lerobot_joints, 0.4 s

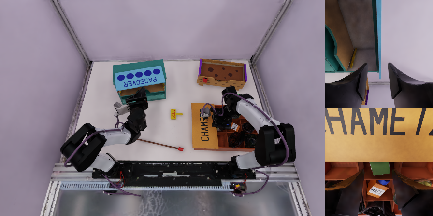R joints 7 84 54 -57 -17 -80, 237 -256 70, 1 29 -96, 100 -2 1, 56. L joints -40 82 24 58 -52 -90, 355 152 210, 98 20 -1, 1 0 100, 40. Camera -159 29 954, 49 3 -87, 1 -100 -2
{"right_j1.pos": 7.1, "right_j2.pos": 83.7, "right_j3.pos": 53.6, "right_j4.pos": -56.7, "right_j5.pos": -16.8, "right_j6.pos": -80.3, "right_grip.pos": 62, "left_j1.pos": -40.2, "left_j2.pos": 81.8, "left_j3.pos": 23.6, "left_j4.pos": 58.4, "left_j5.pos": -51.8, "left_j6.pos": -89.6, "left_grip.pos": 44}

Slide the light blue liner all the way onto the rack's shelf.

{"right_j1.pos": 7.0, "right_j2.pos": 84.7, "right_j3.pos": 50.5, "right_j4.pos": -53.1, "right_j5.pos": -17.3, "right_j6.pos": -80.8, "right_grip.pos": 63, "left_j1.pos": -40.2, "left_j2.pos": 81.8, "left_j3.pos": 23.6, "left_j4.pos": 58.4, "left_j5.pos": -51.8, "left_j6.pos": -89.6, "left_grip.pos": 44}
